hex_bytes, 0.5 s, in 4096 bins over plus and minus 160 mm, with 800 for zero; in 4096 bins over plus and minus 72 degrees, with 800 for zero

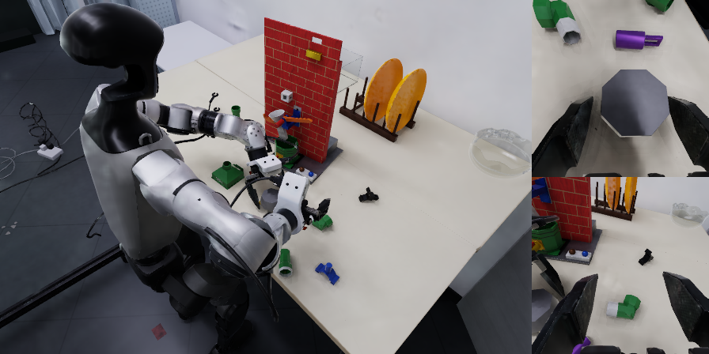R 101 563 487, 59 26 77, 81 -15 -57, 59. L 14 658 557, 30 71 -63, -91 0 -42, 68. Camera 683, 0 72 70, 100 0 0

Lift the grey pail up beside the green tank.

8008008008008008004B97FD8037F58027FD800DE4
